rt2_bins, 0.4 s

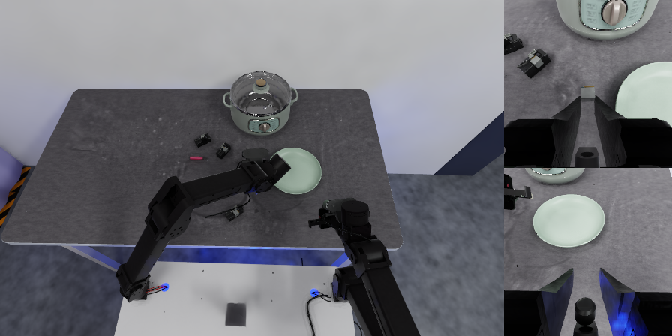R 223 -271 125, 76 12 -64, 16 -99 0, 31. L 404 -49 77, 75 10 -66, 10 -99 -5, 16. Camera -122 -44 926, 52 1 -86, 1 -100 -1

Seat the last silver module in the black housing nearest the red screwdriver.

0 128 128 128 128 128 128 161 149 170 131 129 120 153 251
